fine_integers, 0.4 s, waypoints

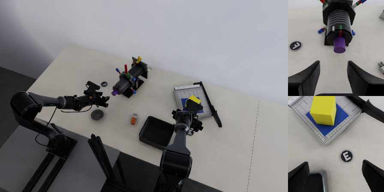R 319 -292 159, 52 -5 -85, -21 -98 -7, 89. L 312 193 134, 76 -21 -61, -26 -97 2, 45. Camera -275 -278 1154, 54 21 -82, 36 -93 0
31878,-29186,15874,-29884,3447,-8506,8862,31168,19271,13354,26859,-3399,13181,4504

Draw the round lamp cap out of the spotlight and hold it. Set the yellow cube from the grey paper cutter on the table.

44438,-27575,13933,-30763,5833,-7946,8780,33740,17194,12427,26748,-3437,13533,4364
